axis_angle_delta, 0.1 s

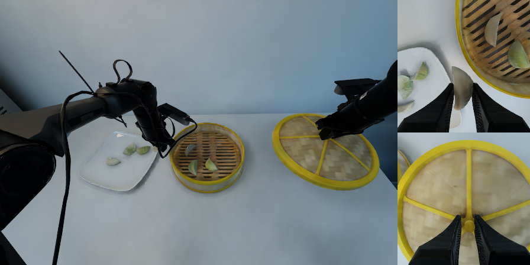R 333 -316 194, 31 4 -95, 10 -100 -1, 18. L 381 155 109, 13 -1 -99, -59 -80 -7, 24. Camera 17 15 549, 69 3 -73, -1 -100 -4

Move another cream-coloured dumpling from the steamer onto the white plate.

right position: 0.0 0.0 0.0; rotation: -0.69 -0.55 -0.46 0.1; gripper: 0.0
left position: -0.4 4.0 -0.2; rotation: 0.09 0.22 -0.97 11.9; gripper: 0.0
